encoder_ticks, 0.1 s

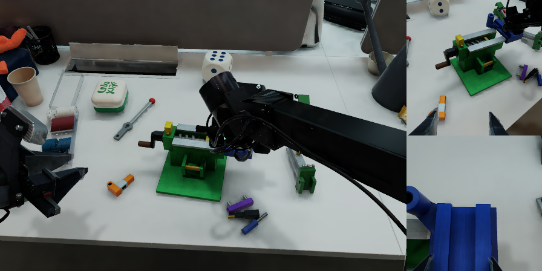R joints 38 107 84 -34 26 35, 420 -82 126, 63 -6 -77, -10 -100 0, 46. L joints -8 38 37 -26 26 9, 252 191 223, 71 -55 -43, -58 -81 8, 43. Camera -32 -36 616, 68 5 -73, 7 -100 0
2477,3261,3002,1658,2348,2448,46,1951,2475,2470,1753,2343,2156,43

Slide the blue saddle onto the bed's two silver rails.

2484,3268,3013,1650,2347,2461,0,1951,2475,2470,1753,2343,2156,42
